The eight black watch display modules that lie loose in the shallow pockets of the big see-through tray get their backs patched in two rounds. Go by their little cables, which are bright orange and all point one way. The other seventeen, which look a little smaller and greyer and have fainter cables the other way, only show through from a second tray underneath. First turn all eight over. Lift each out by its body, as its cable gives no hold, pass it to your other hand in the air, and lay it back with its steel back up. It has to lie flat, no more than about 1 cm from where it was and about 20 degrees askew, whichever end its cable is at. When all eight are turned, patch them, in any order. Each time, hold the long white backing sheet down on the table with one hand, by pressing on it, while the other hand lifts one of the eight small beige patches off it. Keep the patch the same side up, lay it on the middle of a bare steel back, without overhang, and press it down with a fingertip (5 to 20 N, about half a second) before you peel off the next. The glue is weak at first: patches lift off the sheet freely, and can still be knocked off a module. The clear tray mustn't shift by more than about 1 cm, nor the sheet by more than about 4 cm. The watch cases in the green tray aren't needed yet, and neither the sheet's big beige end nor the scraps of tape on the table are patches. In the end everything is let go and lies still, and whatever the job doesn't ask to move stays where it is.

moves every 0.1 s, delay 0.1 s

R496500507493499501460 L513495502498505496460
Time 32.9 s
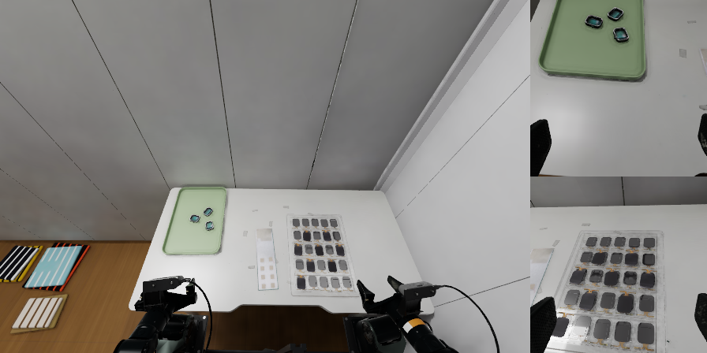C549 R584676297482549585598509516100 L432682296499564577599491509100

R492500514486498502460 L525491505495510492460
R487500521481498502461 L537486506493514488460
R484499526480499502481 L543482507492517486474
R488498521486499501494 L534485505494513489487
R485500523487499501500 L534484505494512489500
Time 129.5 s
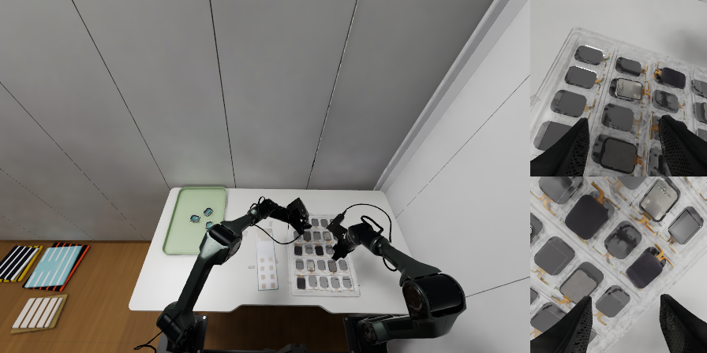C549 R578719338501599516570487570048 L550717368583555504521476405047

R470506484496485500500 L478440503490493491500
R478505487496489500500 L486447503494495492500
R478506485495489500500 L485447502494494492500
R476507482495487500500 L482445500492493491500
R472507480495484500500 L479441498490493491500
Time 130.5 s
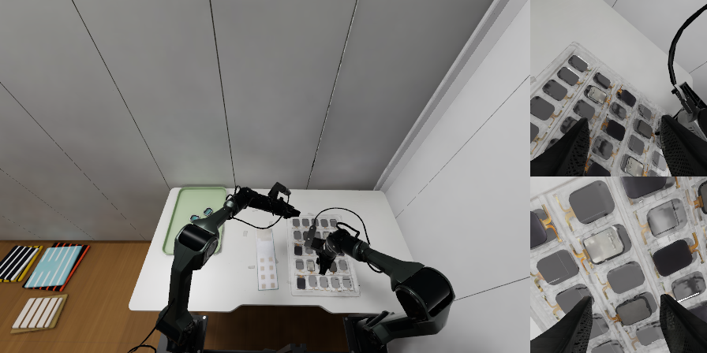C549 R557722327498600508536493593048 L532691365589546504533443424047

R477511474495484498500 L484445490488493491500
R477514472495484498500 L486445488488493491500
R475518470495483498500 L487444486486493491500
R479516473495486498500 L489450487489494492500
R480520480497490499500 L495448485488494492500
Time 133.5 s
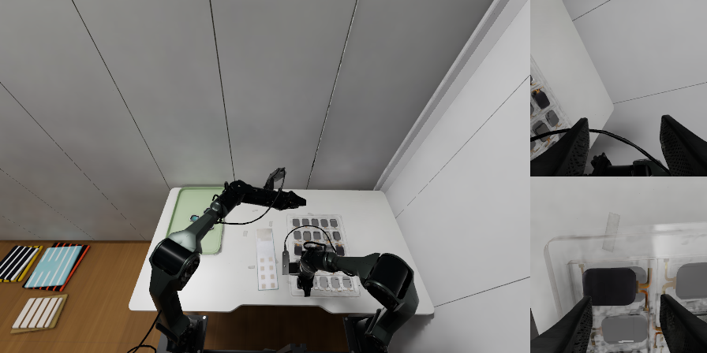C549 R539738313501600500504500600048 L533659353594533505533413463047

R499509495
R500511495
R502511494
R503510493
R503509492
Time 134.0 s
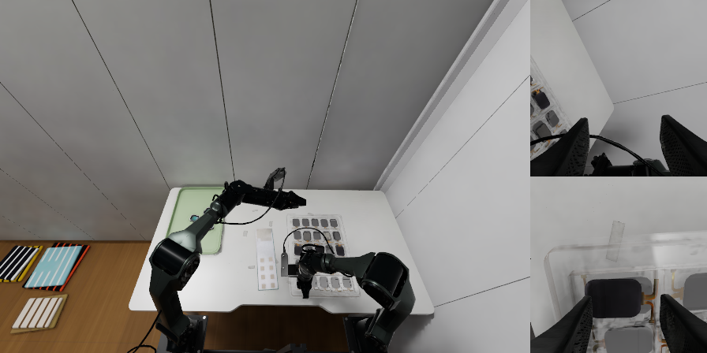C549 R538740312500600500504500600048 L533659353594533505533413462047

R503507493
R503506494
R503506495
R504505496
R504504497
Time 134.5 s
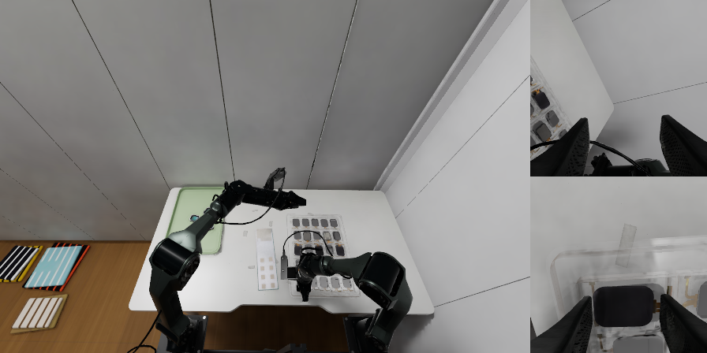C549 R538743310500600500505500600048 L533659353594533505533413462047

R504503497
R504502498
R504502498
R504502498
R504501498
R503501499
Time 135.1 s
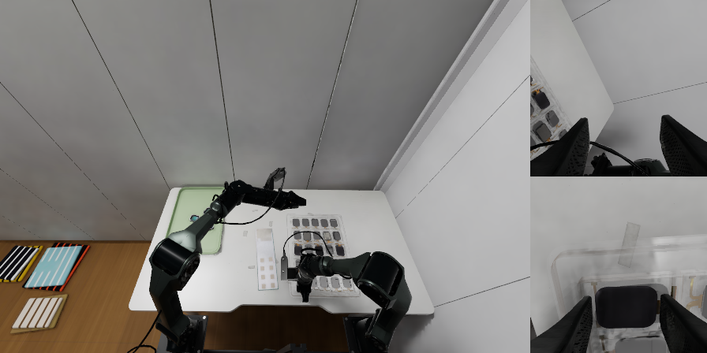C549 R538743309501600500505500600048 L533659353594533505533413462047

hold
hold
R501500500500501500486
R501500500500500500486
R501500499499500499493
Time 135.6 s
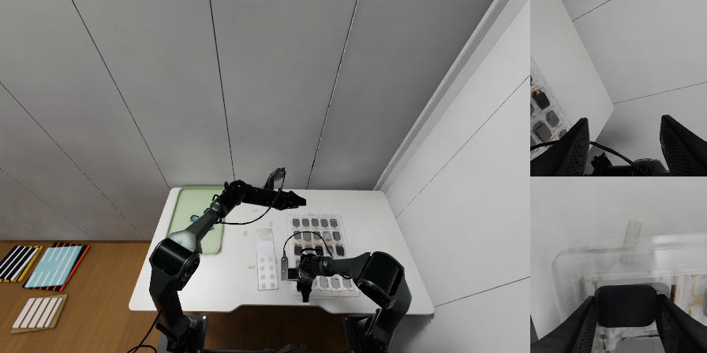C549 R538743309501600500505500600042 L533659353594533505533413462047

R501500499499500499493
R501500499500500500493
R500493500 L496492488496500499500
R500487500 L493484476492501498500
R499479503501502501490 L489479466488502497500
R496472507503503503490 L488479459486503497500
R493471510505504504490 L489482459486504497500
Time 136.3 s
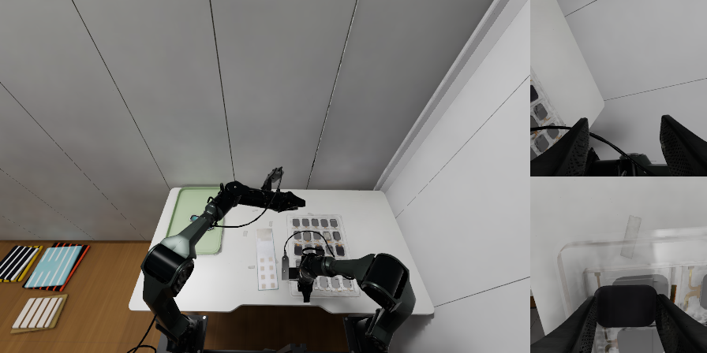C549 R539740309501600500505500600042 L531653347595531503530410467047

R491469515508506507490 L489484459486504498500
R491469518510508509490 L489485458486505498500
R491468519511508510490 L489486457486505498500
R492469519511509510490 L490488455485505499500
R492470519511509511490 L490489453485505499500
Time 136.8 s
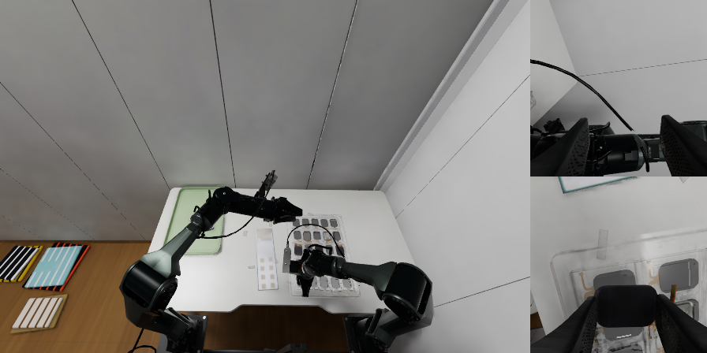C549 R536729314492599511514490599042 L526645332596527496526405481047

R492472519511508512490 L491490453485505499500
R491468520512509514490 L497492451486506499500
R491464522513510516490 L503494450486506500500
R493471517510508513490 L504498463489505500500
R493469517510508514490 L502501479492503500500
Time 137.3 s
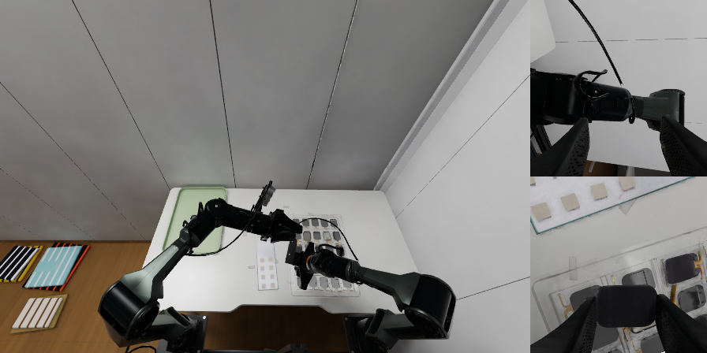C549 R534720320481595525526480594042 L524640316596524487523403494047

R493465517512509516490 L501503492495501501500
R492458518513510520490 L501503495497501501500
R491454518514510521490 L501503496
R492453516513509522490 L500504496
R493452514513509523490 L500503497
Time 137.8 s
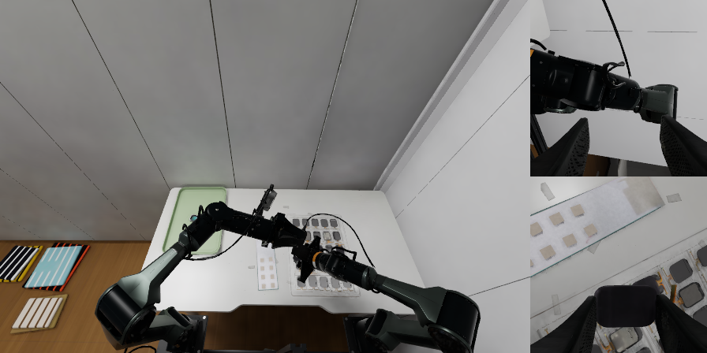C549 R532705326465583543544474586042 L524639311596523484523403499047

R494451511512507523490 L500503498
R495450509512507524490 L500501498
R496448506512505524490
R496447503511505525490
R497447500511503525490
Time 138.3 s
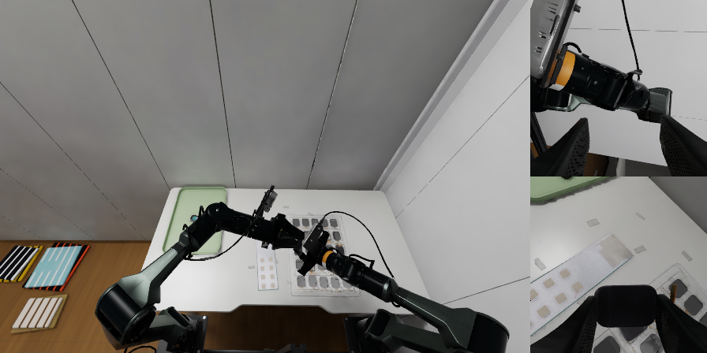C549 R530688330448562559560477576042 L525640311596523483523403500047

R498447497510503526490
R499447493510501526490
R500447490510500526490
R501447487510499526490
R501447484509498526490
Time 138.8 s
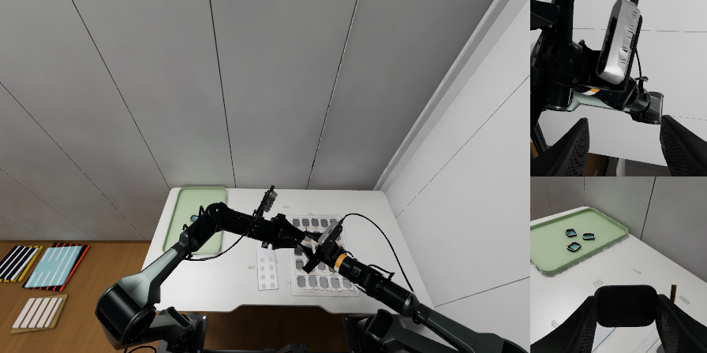C549 R530670328434535566568490573042 L525640311596523483523403500047

R501461489507499518490
R502462486507497518490
R504459481507496519490
R503465484506496516490
R503466482506495516490
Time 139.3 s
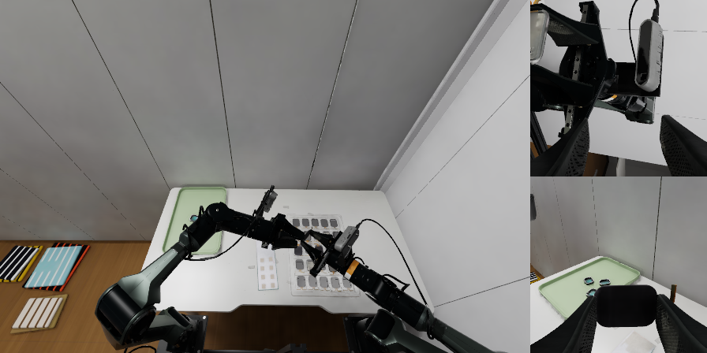C549 R532656322427512567568502574042 L524640310596523483523403500047

R503469481506494515490
R503469480506494515490
R503474484505495512490
R503478486505496510490
R503480487504496508490
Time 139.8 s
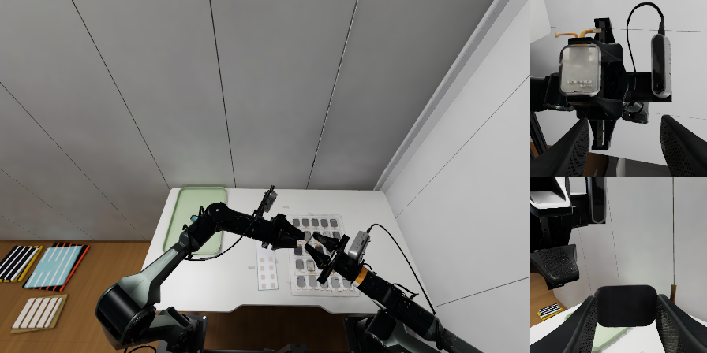C549 R532648316422497562562510578042 L524640310596523483523403500047

R503482488504496507490
R503483489503497507490
R502484490504497507490
R502484490504497506490
R503484490504497506490
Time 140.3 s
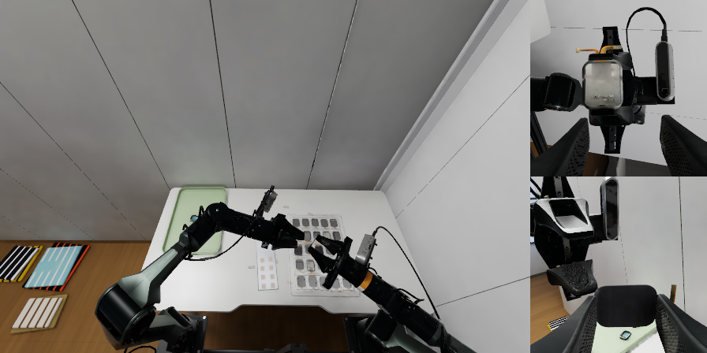C549 R534644312420489559558512580042 L524640310596523483523403500047

R503484490503497506490
R502487493503498505490
R501490496503499503490
R501491497503500502490
R502491497502500502490
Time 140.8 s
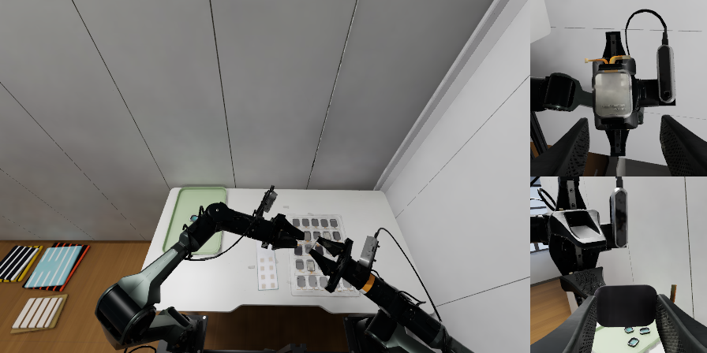C549 R534642310419484557555513582042 L524640310596523483523403500047

R502491498502500502490
R501493499
R501494499
R500495498
R500496498
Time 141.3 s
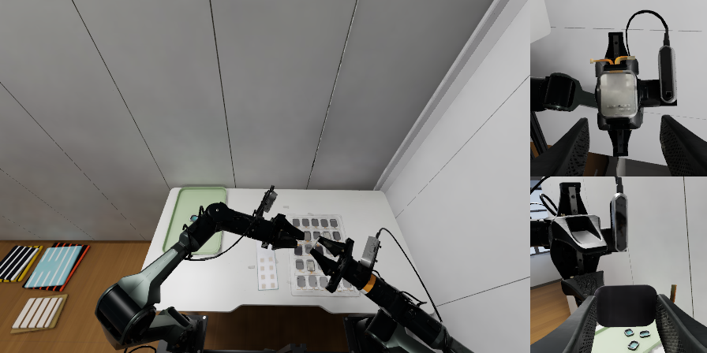C549 R534641309419483557555513582042 L524640310596523483523403500047

R500497500
hold
hold
hold
hold
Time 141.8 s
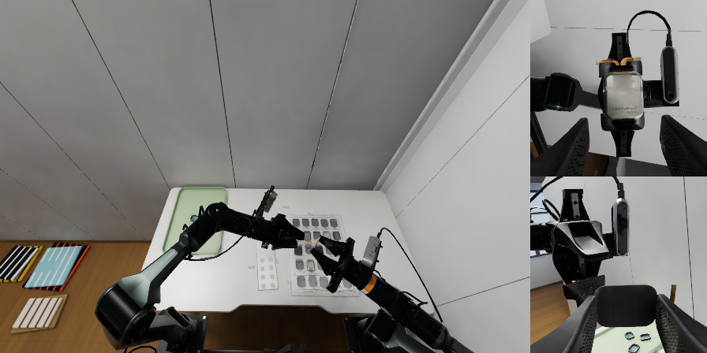C549 R534640309420482557555513582042 L524640310596523483523403500047

L506501499500500500505
L513503498500499500505
L511502500
L512503503
L513504505
L513505505
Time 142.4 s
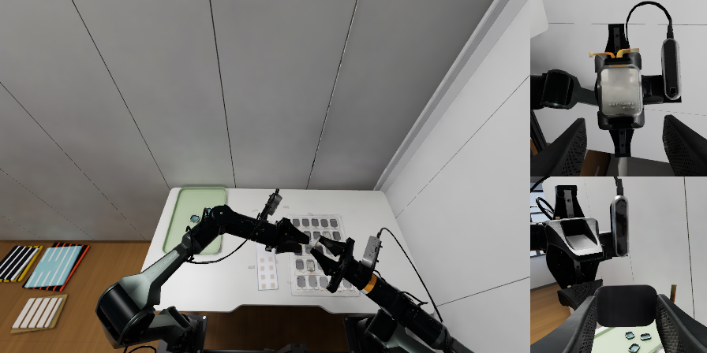C549 R534640309419482556555513583042 L528640307596523482523403499051

L513504506
L510502506
L510501506
L510500506
L511500506
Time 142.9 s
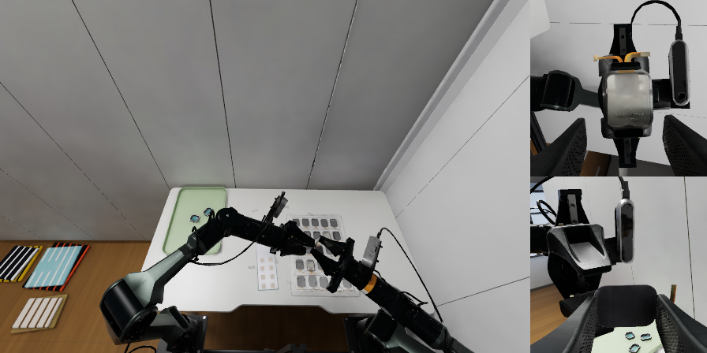C549 R534640309419482556555513583042 L531642307595524481525403499051

L510499506
L507498507
L505497507
L504497507
L504498507
